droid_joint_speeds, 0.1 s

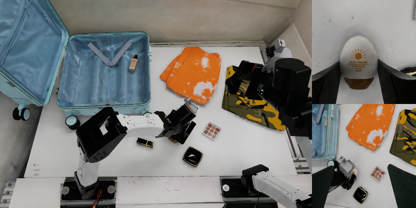R joints 18 54 80 -53 5 22, 250 -229 362, 88 19 -44, 6 -95 -30, 95. L joints -60 110 67 -16 -11 -18, 232 -49 18, 42 -33 -85, -62 -78 0, 61. Camera -180 37 955, 51 1 -86, -1 -100 -1

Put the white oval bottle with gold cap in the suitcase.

[0.00, 0.00, 0.00, 0.00, 0.00, 0.00, 0.00, -0.02, -0.06, 0.08, -0.14, -0.01, -0.01, 0.79]
